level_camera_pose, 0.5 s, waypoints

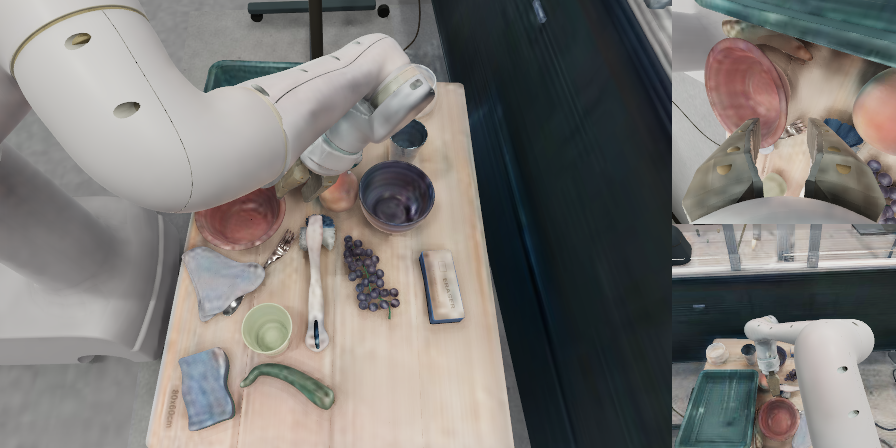R -72 661 396, -53 84 -13, 82 54 19, 57. Camera 768, 0 89 45, 100 -1 0
R482665349447584487582554519057

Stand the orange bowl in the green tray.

R474677348447584487582554519058
